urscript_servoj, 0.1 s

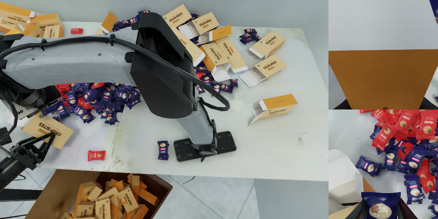R joints 75 112 103 -55 16 41, 167 45 178, 37 34 -87, 52 -85 -11, 28. L joints -94 104 13 75 -49 -52, 103 73 87, 71 -69 -17, -45 -62 64, 40. Camera -121 -246 599, 43 -7 -90, -18 -98 -1
servoj([1.3035, 1.9572, 1.8016, -0.9654, 0.2708, 0.7221]) # right
rq_move(181) # right
servoj([-1.6427, 1.8081, 0.2327, 1.3171, -0.8599, -0.9033]) # left
rq_move(151) # left

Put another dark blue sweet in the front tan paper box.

servoj([1.3393, 1.9372, 1.8622, -0.8046, 0.3194, 0.5073]) # right
rq_move(210) # right
rq_move(155) # left
